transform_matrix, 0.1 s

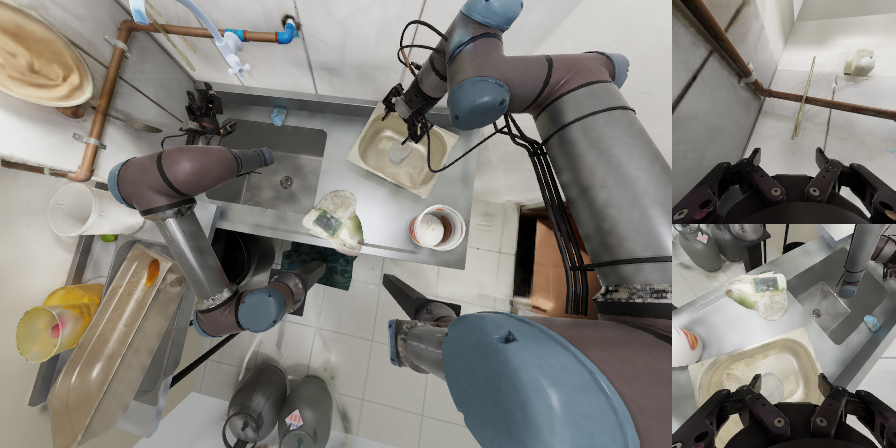R 594 -4 220, -6 25 -97, 64 75 15, 88. L 693 705 187, 91 29 29, 21 -94 28, 88. Camera 229 70 773, 9 9 -99, 17 -98 -7
right matrix: -0.764 0.642 -0.063 0.594 0.610 0.752 0.250 -0.004 0.208 0.152 -0.966 0.220; gripper: 0.088
left matrix: -0.351 0.215 0.911 0.693 0.191 -0.936 0.294 0.705 0.917 0.277 0.287 0.187; gripper: 0.088

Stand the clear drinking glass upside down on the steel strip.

right matrix: -0.854 0.521 0.018 0.606 0.521 0.853 0.024 -0.047 -0.003 0.030 -1.000 0.150
left matrix: -0.352 0.215 0.911 0.693 0.193 -0.936 0.295 0.705 0.916 0.279 0.288 0.188
